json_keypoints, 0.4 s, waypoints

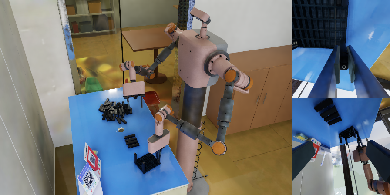R 469 42 213, 15 69 -70, -93 35 14, 78. L 431 361 69, -1 1 -100, -94 -33 1, 10. Camera 825 1243 1141, -28 -78 -56, -94 34 0
{"right": {"points": [451.1, -41.7, 297.9, 514.4, 24.6, 206.2, 423.6, 58.5, 220.4]}, "left": {"points": [432.3, 360.8, 188.6, 417.2, 356.5, 68.7, 445.1, 366.3, 68.4]}}

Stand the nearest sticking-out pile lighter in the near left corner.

{"right": {"points": [450.0, -57.4, 312.5, 513.6, 8.9, 221.1, 422.8, 42.9, 235.2]}, "left": {"points": [452.5, 378.6, 187.9, 441.7, 376.3, 68.0, 460.8, 382.2, 67.8]}}
